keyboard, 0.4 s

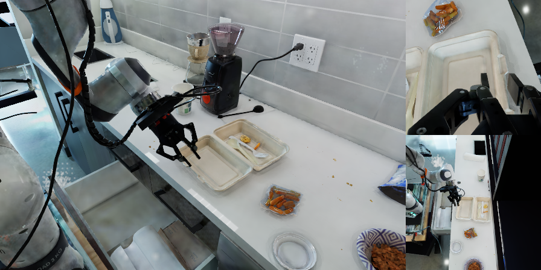R -30 503 580, 63 66 -40, -76 42 -50, 31. Camera 576, 0 58 81, 100 0 0

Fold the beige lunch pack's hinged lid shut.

> a10 f1 s7 k1 l2 x1
